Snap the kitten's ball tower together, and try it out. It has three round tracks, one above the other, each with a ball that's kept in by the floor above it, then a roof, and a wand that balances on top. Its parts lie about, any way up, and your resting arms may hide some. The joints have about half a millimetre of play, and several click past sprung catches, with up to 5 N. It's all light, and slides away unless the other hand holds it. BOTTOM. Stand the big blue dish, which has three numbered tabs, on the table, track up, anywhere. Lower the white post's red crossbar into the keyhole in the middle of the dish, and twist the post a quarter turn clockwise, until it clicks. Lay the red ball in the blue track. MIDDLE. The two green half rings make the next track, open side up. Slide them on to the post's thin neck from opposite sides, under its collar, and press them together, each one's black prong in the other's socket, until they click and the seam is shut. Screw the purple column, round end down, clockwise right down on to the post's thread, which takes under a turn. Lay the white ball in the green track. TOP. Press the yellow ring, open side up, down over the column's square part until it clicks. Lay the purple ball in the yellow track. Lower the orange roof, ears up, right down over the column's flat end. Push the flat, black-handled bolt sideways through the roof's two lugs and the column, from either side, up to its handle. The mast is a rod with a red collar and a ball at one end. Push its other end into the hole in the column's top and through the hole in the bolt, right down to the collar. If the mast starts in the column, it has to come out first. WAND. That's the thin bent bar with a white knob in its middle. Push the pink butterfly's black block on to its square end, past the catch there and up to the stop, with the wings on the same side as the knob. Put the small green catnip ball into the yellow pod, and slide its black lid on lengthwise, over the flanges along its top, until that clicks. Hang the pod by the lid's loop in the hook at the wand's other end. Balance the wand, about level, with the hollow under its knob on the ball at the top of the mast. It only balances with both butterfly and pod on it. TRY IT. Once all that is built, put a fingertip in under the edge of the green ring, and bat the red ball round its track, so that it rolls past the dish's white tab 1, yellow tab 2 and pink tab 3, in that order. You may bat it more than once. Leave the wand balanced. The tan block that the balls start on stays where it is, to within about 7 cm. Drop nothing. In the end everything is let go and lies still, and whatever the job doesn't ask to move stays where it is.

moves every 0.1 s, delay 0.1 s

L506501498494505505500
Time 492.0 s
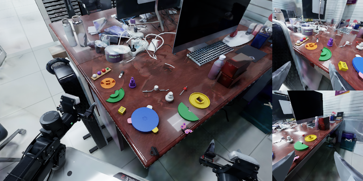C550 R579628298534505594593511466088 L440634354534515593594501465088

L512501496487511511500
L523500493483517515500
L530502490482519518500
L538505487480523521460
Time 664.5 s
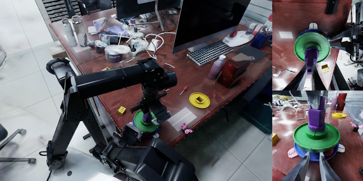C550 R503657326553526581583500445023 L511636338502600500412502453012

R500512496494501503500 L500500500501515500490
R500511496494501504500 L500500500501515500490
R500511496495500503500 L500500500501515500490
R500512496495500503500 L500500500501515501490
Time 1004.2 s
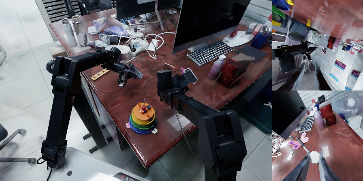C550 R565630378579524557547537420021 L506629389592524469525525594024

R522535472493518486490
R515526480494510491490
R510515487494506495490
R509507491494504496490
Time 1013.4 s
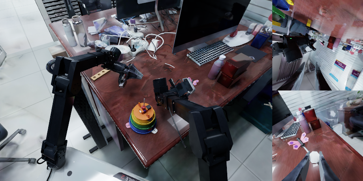C550 R568639372589519542535530411021 L506629389592524469525525594024

R510506491493504496490
R510506491493504496490
R510507490492503495490
R510508490492503495490
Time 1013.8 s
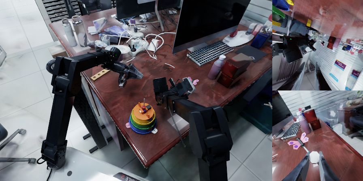C550 R568639372589519542535531412021 L506629389592524469525525594024

R510507490492503495490
R510506490493504496490
R510507490493504496490
R510507490492503495490
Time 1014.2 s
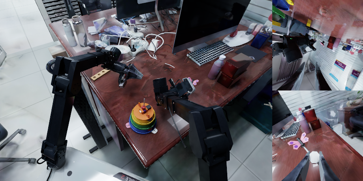C550 R568639372589519542535530411021 L506629389592524469525525594024

R510507490492503495490
R510507490492503495490
R510506490493504496490
R510506490493504496490
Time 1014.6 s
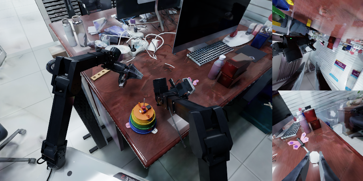C550 R568639372589519542535530411021 L506629389592524469525525594024

R511507488492503496490
R512507486492503495490
R513507485493503495490
R513504485494503496490
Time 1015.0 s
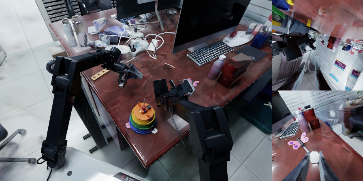C550 R569640370589519542535529411021 L506629389592524469525525594024

R512503487494504496490
R511504489493503496490
R510505490493503496490
R510505490493503496490
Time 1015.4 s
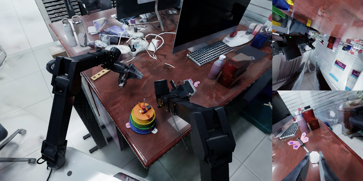C550 R570640370589519542535530411021 L506629389592524469525525594024

R510505490493503496490
R510505490493503496490
R510504491493503496490
R510504491493503496490
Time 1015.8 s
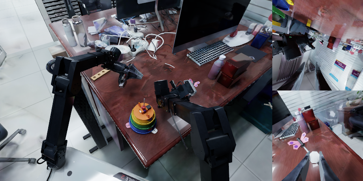C550 R570640369589519542535530411021 L506629389592524469525525594024

R510504490493503496490
R510504490493504496490
R510505491493503496490
R510505490493503496490
